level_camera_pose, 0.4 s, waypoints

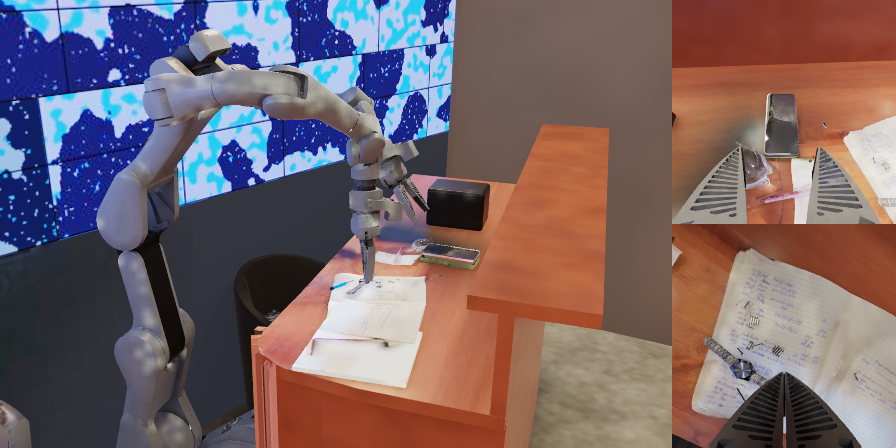R 86 786 1744, 3 99 -10, 24 -11 -96, 0. L 247 700 2018, 53 81 -25, -41 -1 -91, 95. Camera 837, 0 34 94, 100 0 0
R522696686503599490524489404000 L562675755553581475459499409095

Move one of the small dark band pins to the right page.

R521697668503599489524488404000 L562675755553581475459499409096
